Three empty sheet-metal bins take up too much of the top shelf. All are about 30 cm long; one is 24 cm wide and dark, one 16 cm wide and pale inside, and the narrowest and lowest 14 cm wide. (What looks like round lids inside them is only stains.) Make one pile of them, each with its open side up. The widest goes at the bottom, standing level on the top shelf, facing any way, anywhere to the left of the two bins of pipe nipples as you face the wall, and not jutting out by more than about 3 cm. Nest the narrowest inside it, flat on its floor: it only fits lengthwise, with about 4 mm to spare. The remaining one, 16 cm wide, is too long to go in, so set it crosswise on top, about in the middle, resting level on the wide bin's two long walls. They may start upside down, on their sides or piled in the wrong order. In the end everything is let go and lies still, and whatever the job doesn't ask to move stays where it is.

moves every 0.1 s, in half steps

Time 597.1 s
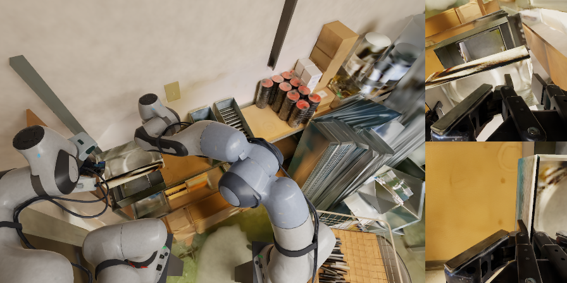C558 R439740388493600496409492460004e532644315 L396697335499599515401500488030e440643213

R486456496497494509496
R494468496498496507496
R501482496
R504494492
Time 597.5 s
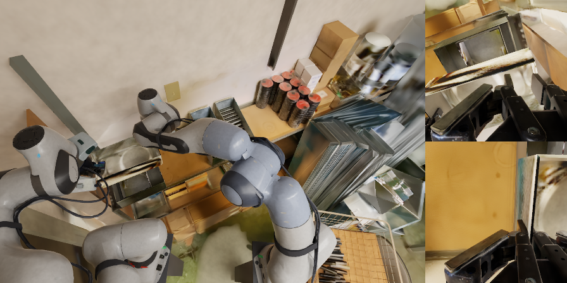C558 R438735389490599496410489457004e533644315 L396697335499599515401500488030e440643213

R503502491
R501506489
R501506491
R503504495
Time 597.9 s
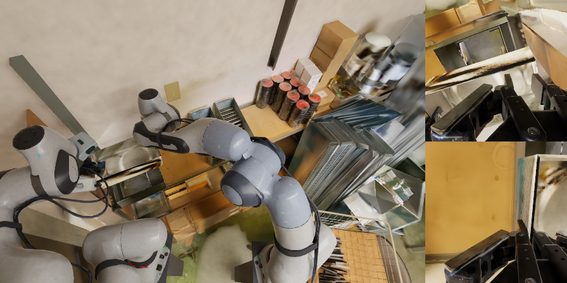C558 R438736388490599495410488457004e533643315 L396697335499599515401500488030e440643213

hold
hold
R499498503
R497498503
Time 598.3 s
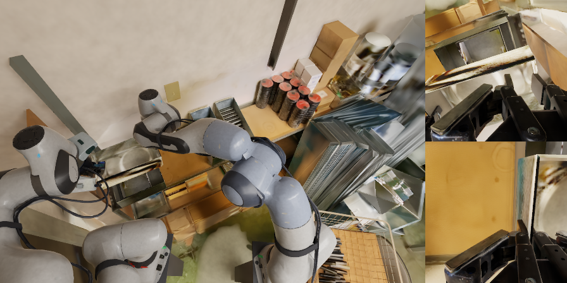C558 R438736387490599495410488457004e534643314 L396697335499599515401500488030e440643213

R497500503
hold
hold
hold
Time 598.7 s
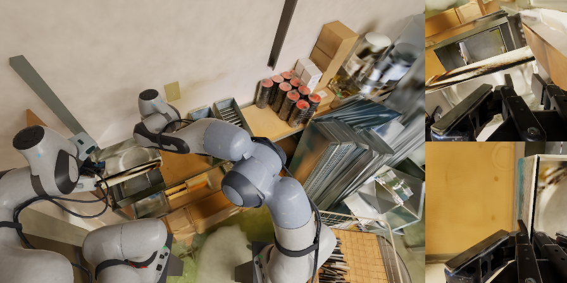C558 R438736388489599495410488457004e534643314 L396697335499599515401500488030e440643213

hold
R499520504
R498536507
R496546508
R496542506
R492542507
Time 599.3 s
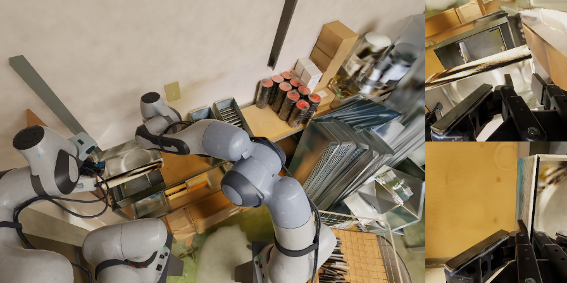C558 R439740388489599495410488458004e533643315 L396697335499599515401500488030e440643213

R490538508
R490534508
R490530508
R489530506
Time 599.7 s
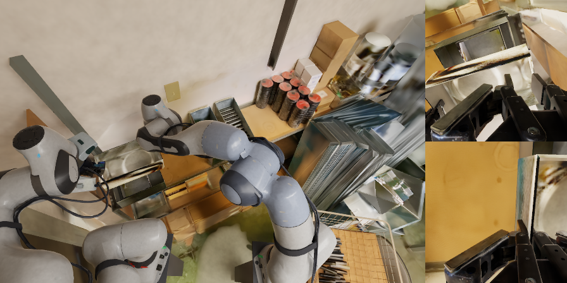C558 R439743388489599495410488458004e533645316 L396697335499599515401500488030e440643213

R491530505
R491530505
R491526505
R491520505
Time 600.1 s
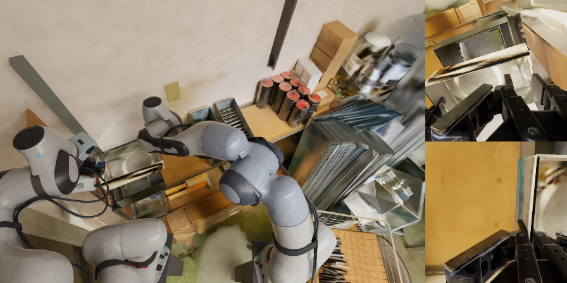C558 R439746388489599495410488458004e533645316 L396697335499599515401500488030e440643213

R491514505
R491510505
R491510505
R491510505
R492508507
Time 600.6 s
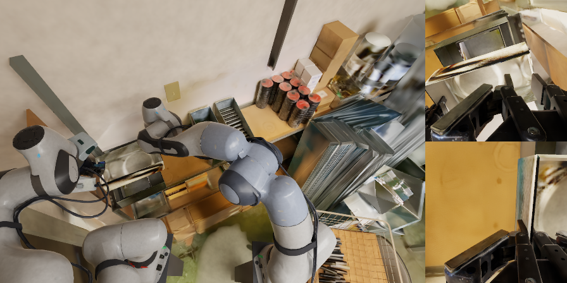C558 R438747388489599495410488458004e532646316 L396697335499599515401500488030e440643213

R494504506
R496502508
R497500505
R501500504
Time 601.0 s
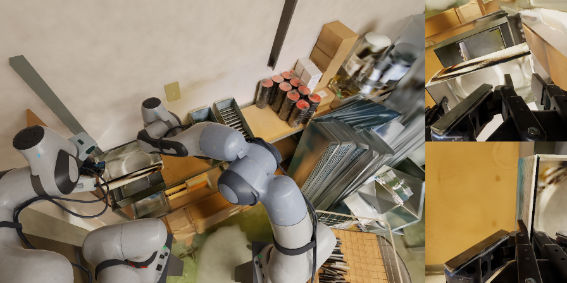C558 R437747389489599495410488458004e532647317 L396697335499599515401500488030e440643213

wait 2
R504502499
R504502499
R504502499
R504502499
R504502499
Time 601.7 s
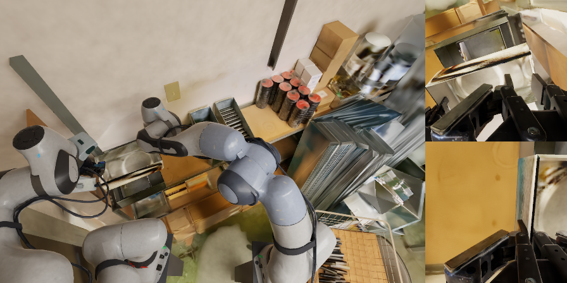C558 R437747389489599495410488458004e531647317 L396697335499599515401501488030e440643213

R504502499
hold
R504500499500500500540
R504500499500500500540
R504500499500500500540
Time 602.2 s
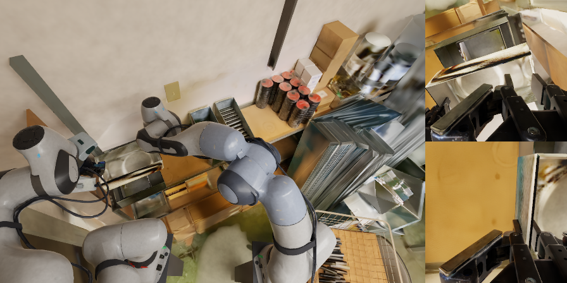C558 R437747390488599496410488458022e531647317 L396697335499599515401501488030e440643213

R505506496499500498540
R508512493497500497531
R510512491497500497517
R506510494499500498506
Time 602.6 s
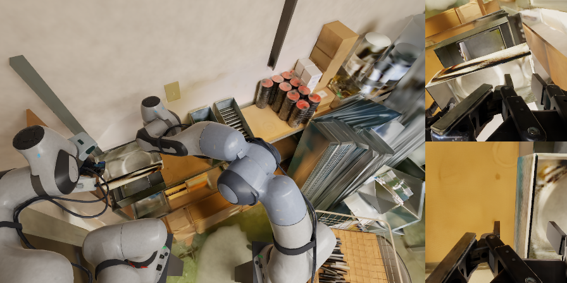C558 R437746389489599495410488458060e531647317 L396697335499599515401501488030e440643213

R505510496
R503508497
R502506499
hold
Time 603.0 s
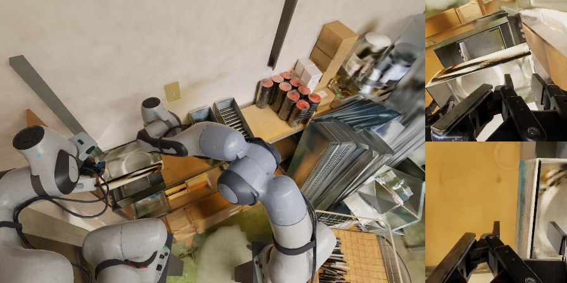C558 R438748388490599495410488457060e531647317 L396697335499599515401501488030e440643213

hold
R499498503
hold
hold
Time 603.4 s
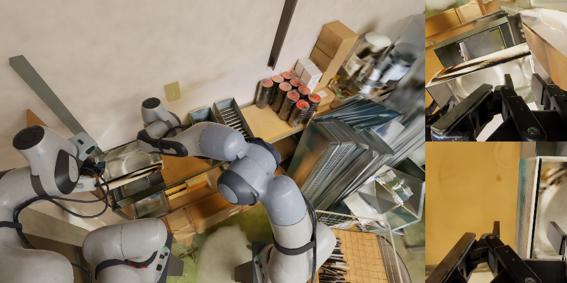C558 R437748389489599495410488457060e531647317 L396697335499599515401501488030e440643213

hold
R504472501
R507446502
R517406501
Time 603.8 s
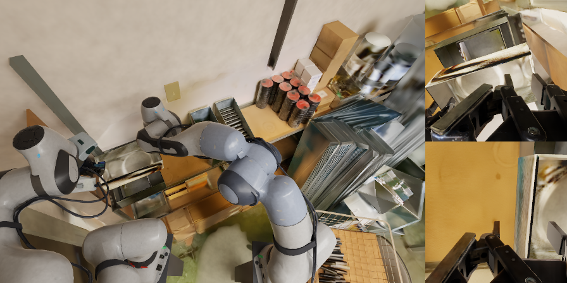C558 R437745389489599496410488457060e532646316 L396697335499599515401501488030e440643213

R529376499
R555366488
R577368477
R595384462
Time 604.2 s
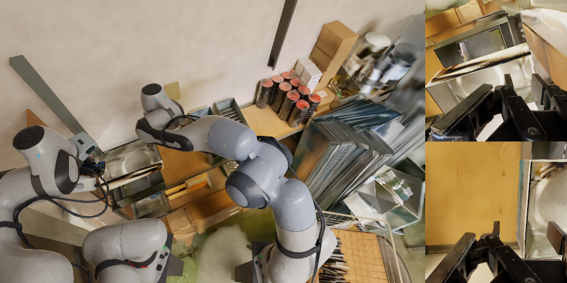C558 R443727390489599499410490458060e538638311 L396697335499599515401501488030e440643213

R608400450494498500500
R600420446492498501500
R587434446491496503500
R557458456491496503500
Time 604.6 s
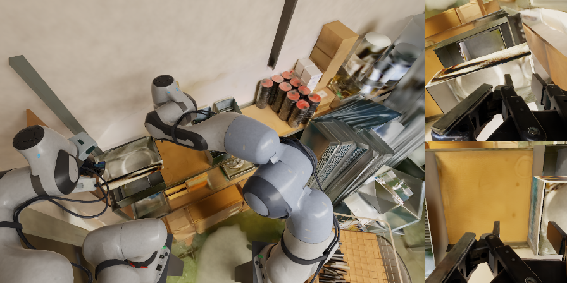C558 R457714386491600499410491458060e546627304 L396697335499599515401501488030e440643213

R531478467491498503500
R511492475491498505500
R498498482491498505500
R495498485491498505500
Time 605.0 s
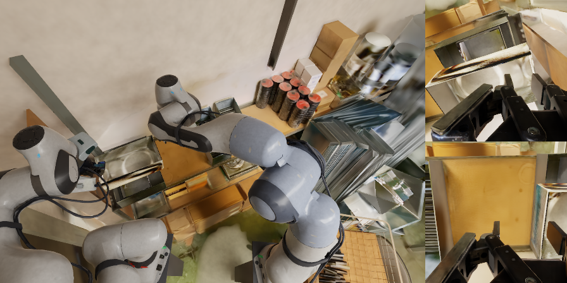C558 R460713384491600498410491458060e549625301 L396697335499599515401501488030e440643213

R494494489492498507500
R497494492493498504500
R501494496
R501494497
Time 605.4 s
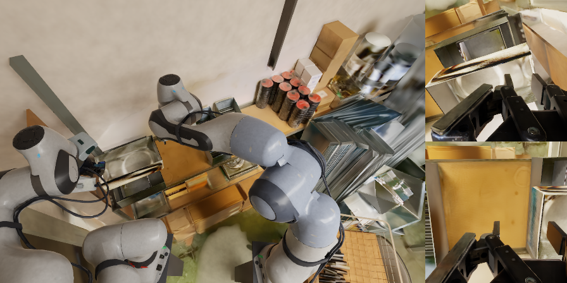C558 R460713383489599495410488458060e549625301 L396697335499599515401501488030e440643213

R497494499
R497494499
R496496501
hold
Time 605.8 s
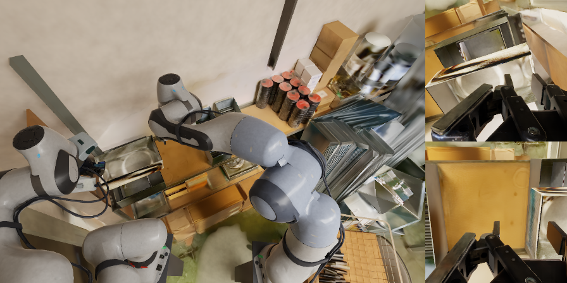C558 R460712382489599495410488457060e549625301 L396697335499599515401501488030e440643213

hold
hold
hold
hold
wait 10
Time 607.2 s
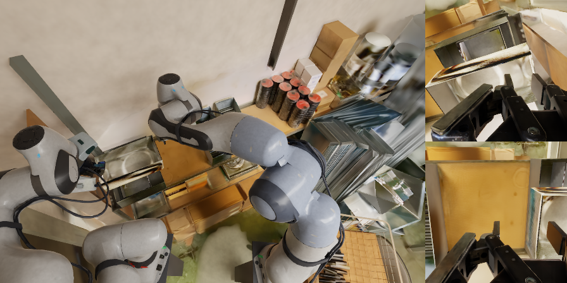C558 R460712382489599494410488457060e549625301 L396697335499599515401501488030e440643213

done
